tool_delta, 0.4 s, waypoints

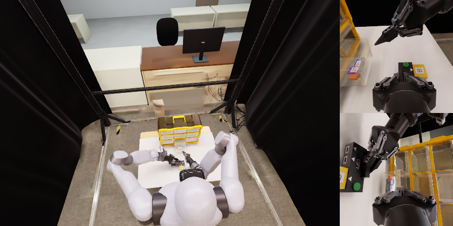R 83 1258 553, -41 41 81, -4 -90 43, 0. L 45 1336 494, 76 64 5, 7 0 -100, 13. Camera 1383, -2 78 63, 100 3 0

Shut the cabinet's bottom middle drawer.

R490460509494513479500 L500500500500500500489
